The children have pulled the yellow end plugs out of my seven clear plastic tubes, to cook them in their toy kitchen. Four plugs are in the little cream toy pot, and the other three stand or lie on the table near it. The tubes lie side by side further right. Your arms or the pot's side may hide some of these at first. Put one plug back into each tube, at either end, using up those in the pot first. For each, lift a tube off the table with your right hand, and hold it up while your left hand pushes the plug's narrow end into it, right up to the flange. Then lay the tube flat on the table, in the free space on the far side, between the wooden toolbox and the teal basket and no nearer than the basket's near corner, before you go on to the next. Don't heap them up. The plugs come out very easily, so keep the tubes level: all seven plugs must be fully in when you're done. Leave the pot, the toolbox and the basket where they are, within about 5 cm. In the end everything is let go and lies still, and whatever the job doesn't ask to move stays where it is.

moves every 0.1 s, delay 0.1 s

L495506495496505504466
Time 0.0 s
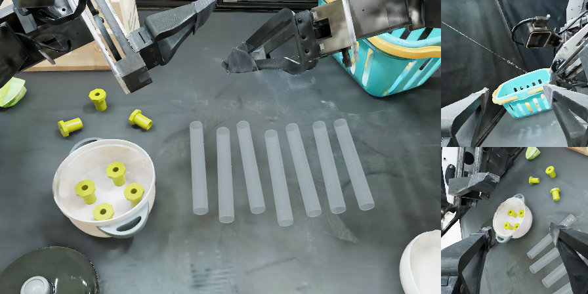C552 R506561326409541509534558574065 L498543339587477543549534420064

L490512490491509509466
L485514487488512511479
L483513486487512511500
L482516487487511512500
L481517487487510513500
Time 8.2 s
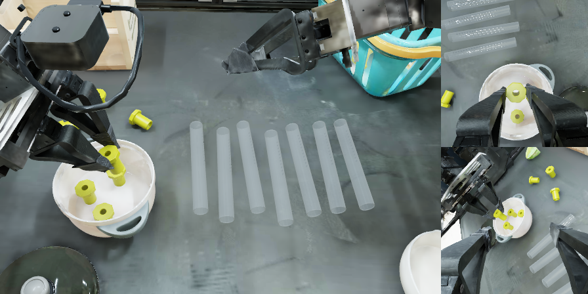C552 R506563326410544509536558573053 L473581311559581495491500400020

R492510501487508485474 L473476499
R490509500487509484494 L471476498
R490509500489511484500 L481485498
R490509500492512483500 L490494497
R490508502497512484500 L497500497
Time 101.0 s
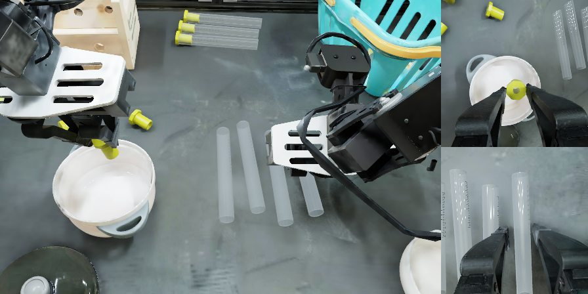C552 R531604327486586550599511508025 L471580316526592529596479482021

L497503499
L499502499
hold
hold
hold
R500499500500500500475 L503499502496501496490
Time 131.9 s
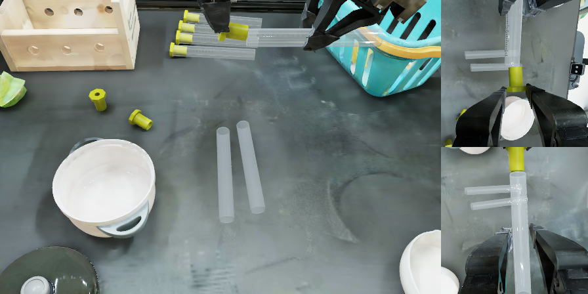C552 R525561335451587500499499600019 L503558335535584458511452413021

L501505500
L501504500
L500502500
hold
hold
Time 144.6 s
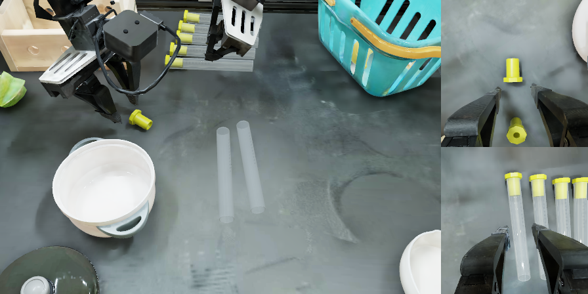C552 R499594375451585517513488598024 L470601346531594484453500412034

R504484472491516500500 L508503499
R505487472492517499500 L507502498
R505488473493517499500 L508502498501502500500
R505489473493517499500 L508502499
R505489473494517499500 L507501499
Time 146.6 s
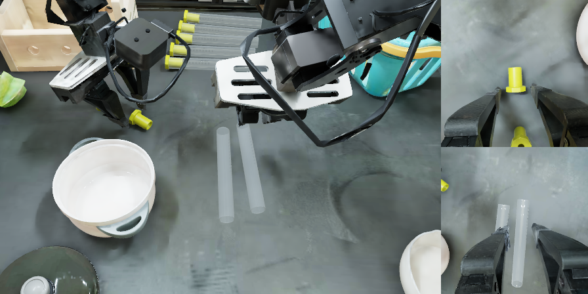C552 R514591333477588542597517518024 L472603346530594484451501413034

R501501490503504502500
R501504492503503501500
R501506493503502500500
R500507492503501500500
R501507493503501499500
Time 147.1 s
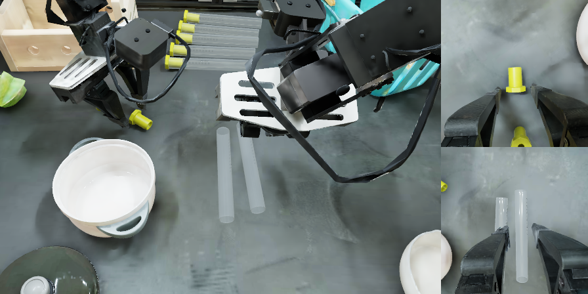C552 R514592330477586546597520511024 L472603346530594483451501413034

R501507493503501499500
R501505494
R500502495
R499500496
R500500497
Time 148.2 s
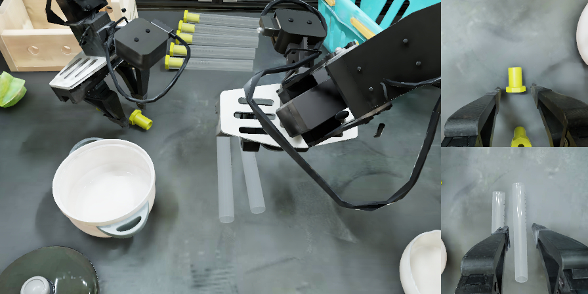C552 R515594328478585548598519511024 L472603346530594483451501413034

hold
hold
R499507501500501499500 L499500500499501500466
R499515501500502497500 L500500500499500500466
R497518500500502496500 L500500500500500500480
R495517500500501496500 L500500501500500500480
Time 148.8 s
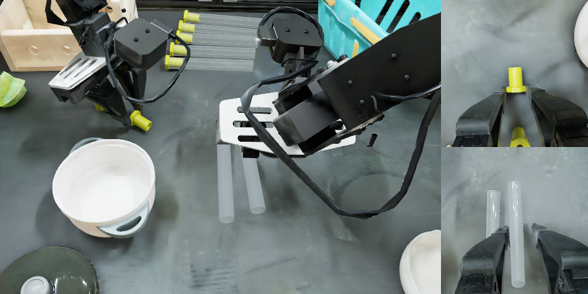C552 R515599328482585549598515510024 L472603345530594483451500413021

R494512500 L500490502502500498480
R495507500 L500482502503500496490
R497506500500501499500 L501476501503500494490
R498505500 L499483499502500496490
R497502500 L497488498501500497490
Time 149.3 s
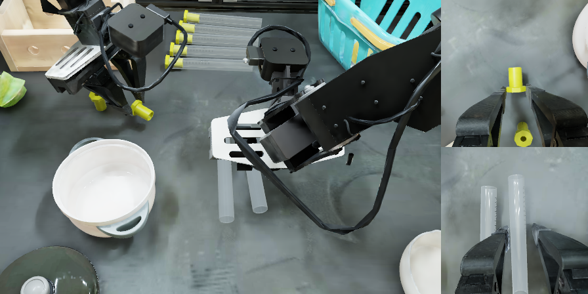C552 R515604329486586550599511510024 L473597346535592486450505413021

R496499500 L496489498501500497490
R495499499 L496489498
R495498500 L496490498501500498490
R495498500 L496491498501500498490
R495499500 L496491498501500498490
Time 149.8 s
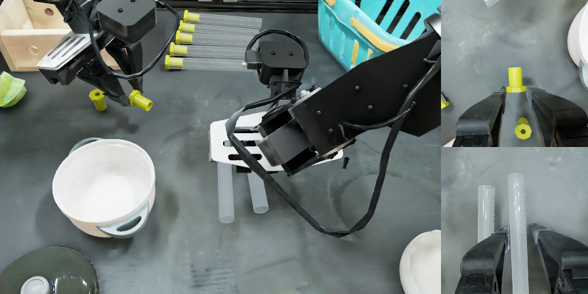C552 R515604329486586550599511509024 L473593346539591487451509413021

R495499500 L497491498501500498490
R496499499 L496494498
R496499500 L496497499
R496499500 L496499498
R496499500 L496500498
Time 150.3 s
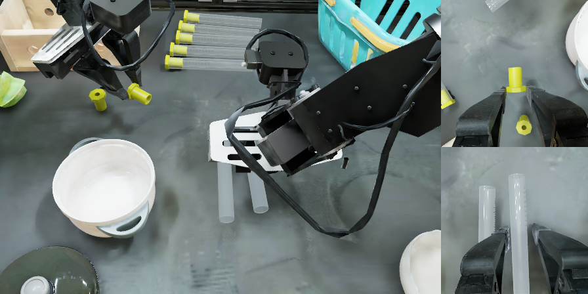C552 R515604329486585550599511509024 L473590346540591488451511414021

R497499499 L496500498
R498499499 L497500498
L497500499
L498500499
L499501500
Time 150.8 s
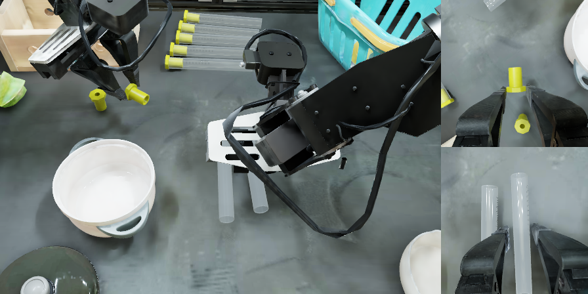C552 R514604328485586550599512509024 L472590346540591488450511414021

hold
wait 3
R500499500500500499476 L503496499498497500490
R499499500500500500476 L506492497495494500490
R500500501500499500482 L510487496493492500490
R500500500500499499482 L514484497493492500490
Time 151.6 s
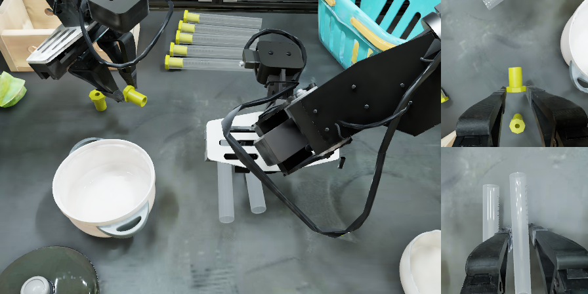C552 R514604328485586549599512509019 L472589345540591485456505410021

R501485501500497502482 L514485498494494500490
R502470502500496505490 L513486498495495500490
R502458502499495508490 L512488498495496500490
R501469502499497506490 L510492498497498500490
R504475504500490503490 L511491498496497500490
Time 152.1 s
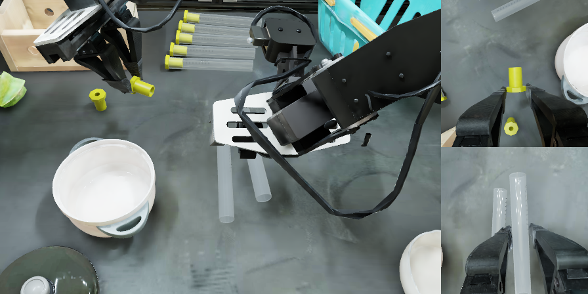C552 R513594328477585548597519514019 L475584344540590482464497407021

R506475506501483501490 L513489497495495501490
R507474507502479500490 L514487496493493501490
R508477508503479500490 L515485495493494501490
R508481507503479499490 L515486494493494502490
R508482506502478498490 L515486494493494502490
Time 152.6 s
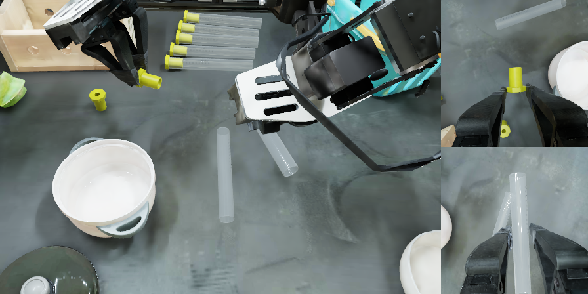C552 R515585329464584541588516544019 L478580342539589477474487404021

R508483507502478498490 L516485493493495502490
R507483506502479498490 L516484494493495502490
R508484506501479498490 L516484494493495502490
R507484505501479498490 L515485494493495502490
R507484505501479499490 L516485493493495502490
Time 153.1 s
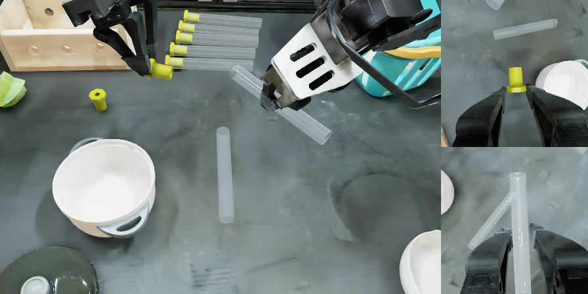C552 R518577331456584530567509573019 L482574340538588471486475404021

R508484505501480499490 L516484493493494503490
R507484505501480499490 L516484493493495503490
R507484505501480499490 L516484493493495503490
R507483505501480499490 L516484494493495503490
R506483505501480498490 L516483494493495503490
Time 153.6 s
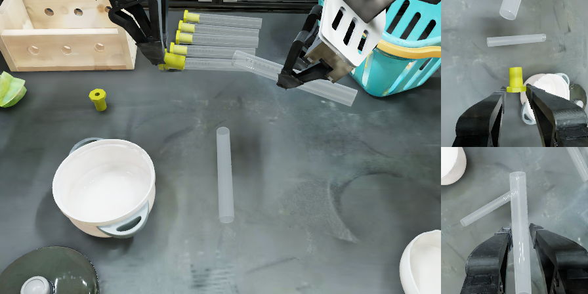C552 R522570333451585517537503593019 L487569338535587465498463407021

R505482504501480499490 L517483493494495503490
R503480504500480499490 L518483492494496503490
R503478504500480500490 L519482492494496503490
R503478505500480500490 L518482493494496504490
R500485504499488501490 L518486494495497502490
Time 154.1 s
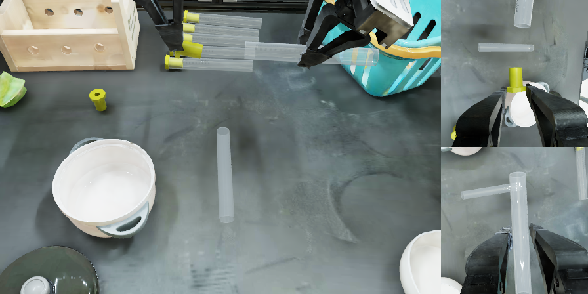C552 R525564334452588502502498600019 L492563336532585459510454412021

R498491502498497501490 L516490495
R497495501 L515492496499500500490
R497496500 L514493496
R496496501 L513493497
R496496501 L513494497500501499490
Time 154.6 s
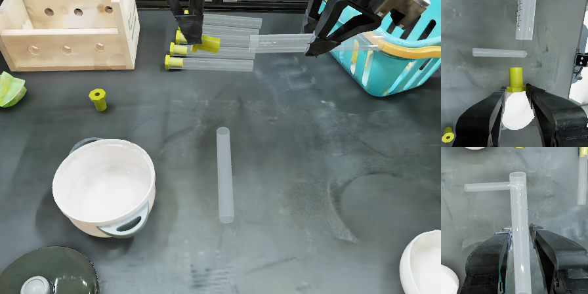C552 R525562335452588500498499600019 L497561335531585457514452414021

R497497501 L512493497
R498499501 L509495497
L507494497
L505495497
L505495497
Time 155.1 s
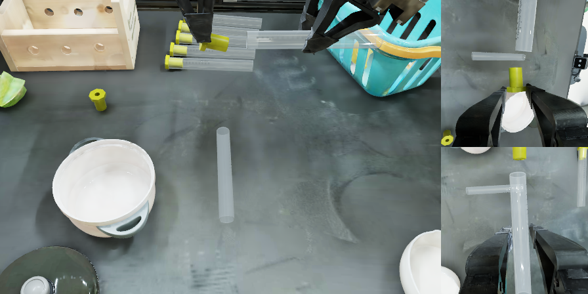C552 R525561335451587500499500600019 L498561335531585457514451414021

L505495497
L505495497
L504497497
L502498499
hold
hold
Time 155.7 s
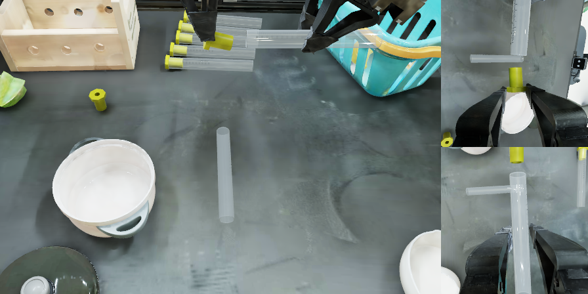C552 R525561335451587500499500600019 L499560335532585457512452413021

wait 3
L503499500
L505498501
L506498500
L507499500500500499490
L506500500
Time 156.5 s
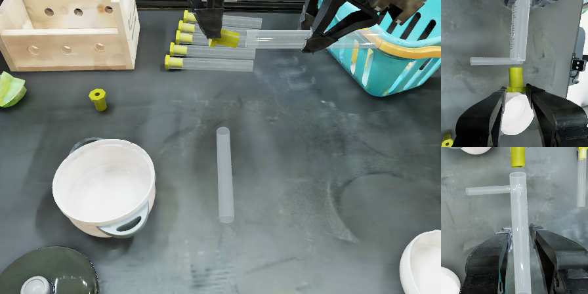C552 R525561335451587500499500600019 L501559335532584457512451414021

L506499500501501498490
L505499500
L505499500
L503500500
L502500500
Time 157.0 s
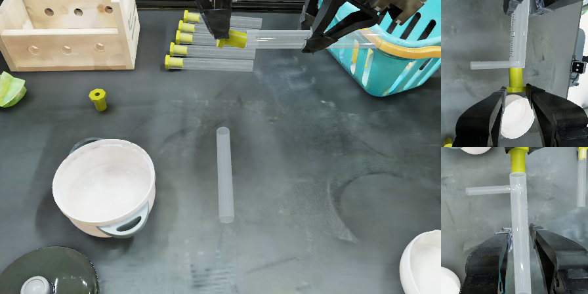C552 R525561335451587500499500600019 L503559335533584457512451413021

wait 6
L499499500
L499498500
L499496499
L499495500
L499495500
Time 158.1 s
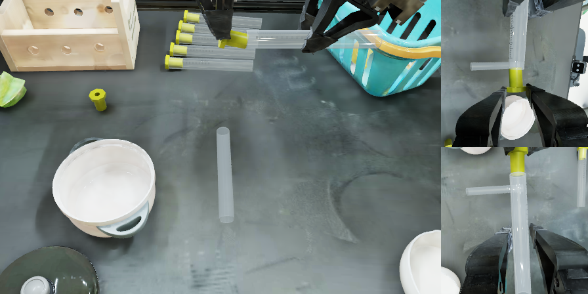C552 R525561335451587500499500600019 L503559335533584457511452413021

L500496500
L500496500
L500497500500500499490
L501498500
L502498500
L503499500
L504499500
L504499500
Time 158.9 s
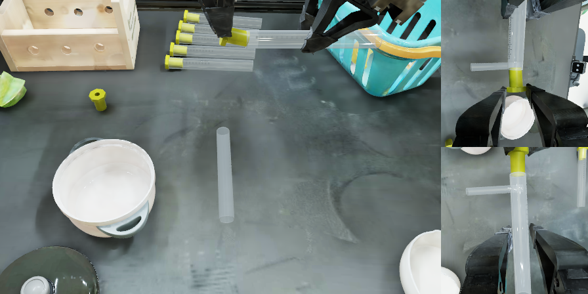C552 R525561335451587500499500600019 L504559335533584457510452413021

L503499499
L502498500
hold
L501498499
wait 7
L501500499500500499490
L502501499501499497490
L502503500501499494490
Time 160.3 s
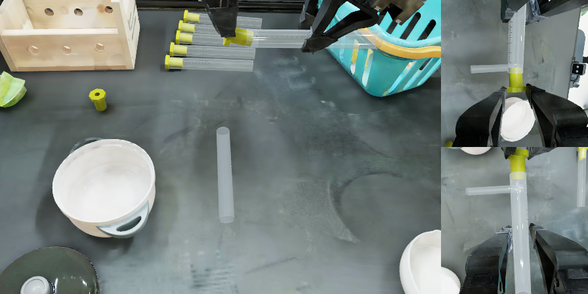C552 R525561335451587500499500600019 L505558335535584458510452413021

L501505500501500492490
L503505500500500490490
L504506500500500489490
L503505500500500490490
L502505501500500492490
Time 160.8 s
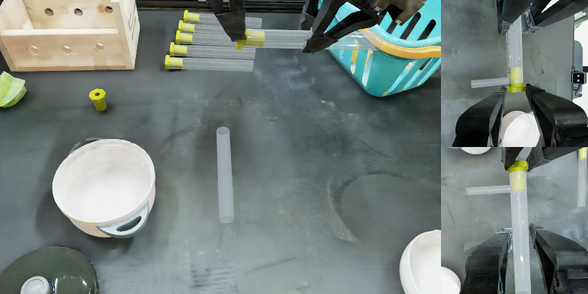C552 R525561335451587499499500600019 L508559334548577458503451413021

L501504501500500495490
L501503502500500497490
L502503501
L503503501
L503502500
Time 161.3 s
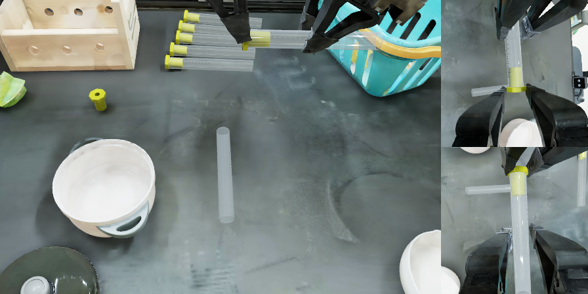C552 R525561335451587500499500600019 L509560334551575458501451413021

L503502500
L503502500
L503502500
L503502500
L503502500
L503502501
L503502500
L503502501
L503502501
L503502501
L503502500
L503502501
L503502500
L503502500500500499526
L503502501500500499526
L502503501500500499521
L499505502
L498505502
L497504502
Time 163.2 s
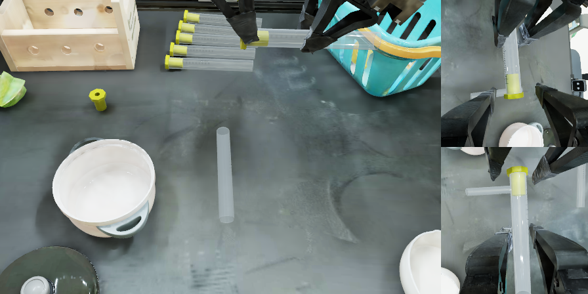C552 R524561335451587500499500600019 L511559334553574458500450413045

L497503502
L483505502501498503488
L468506502501496505488
L462503504501494505493
L464502507501489507500
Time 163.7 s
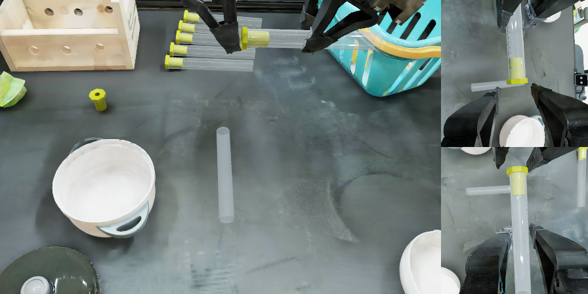C552 R525561335451587500499500600019 L503562334550577460503452413034

L468506510501484510500
L470509511502481512500
L471510511503481512500
R493509510502500501490 L475509510503483510500
R487519519503500500490 L478508508503486508500
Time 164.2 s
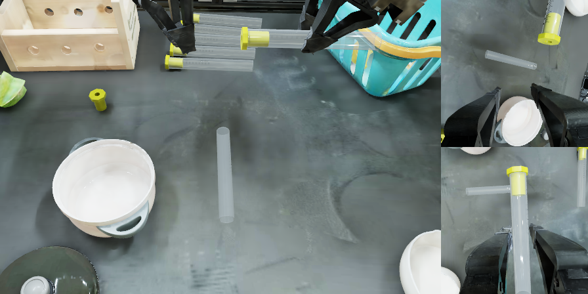C552 R524562335451587500499499600019 L491566339545586474534457417034

R482525526503501500490 L480508505503487507500
R480527528503501500490 L480508505503487506500
R479526528504501501490 L480507505503487506500
R479526527504501500490 L480507505503487506500
R479526527504501500490 L480508505503487506500
